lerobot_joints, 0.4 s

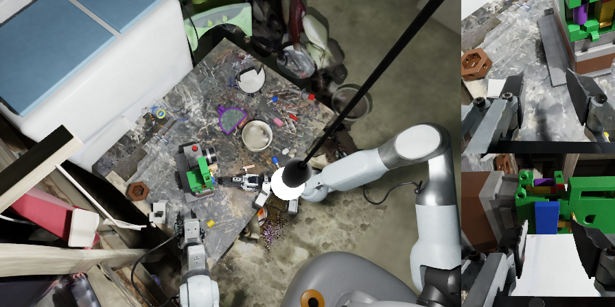R joints -124 -38 54 109 18 -13 50, 620 -171 138, 89 46 -1, 2 -2 100, 39. L joints 119 62 -76 -90 -105 8 -3, 679 -14 139, 62 -53 -57, -75 -62 -24, 35. Camera 483 17 1099, 17 -28 -94, -85 -53 0
{"right_j1.pos": -123.8, "right_j2.pos": -38.4, "right_j3.pos": 54.4, "right_j4.pos": 109.1, "right_j5.pos": 17.5, "right_j6.pos": -12.9, "right_j7.pos": 49.8, "right_grip.pos": 43, "left_j1.pos": 119.4, "left_j2.pos": 62.0, "left_j3.pos": -76.1, "left_j4.pos": -90.3, "left_j5.pos": -104.7, "left_j6.pos": 8.4, "left_j7.pos": -2.5, "left_grip.pos": 38}

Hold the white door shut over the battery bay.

{"right_j1.pos": -123.2, "right_j2.pos": -37.6, "right_j3.pos": 53.7, "right_j4.pos": 109.9, "right_j5.pos": 17.1, "right_j6.pos": -13.2, "right_j7.pos": 49.9, "right_grip.pos": 44, "left_j1.pos": 116.3, "left_j2.pos": 67.8, "left_j3.pos": -71.0, "left_j4.pos": -85.6, "left_j5.pos": -93.5, "left_j6.pos": 12.0, "left_j7.pos": 4.2, "left_grip.pos": 39}
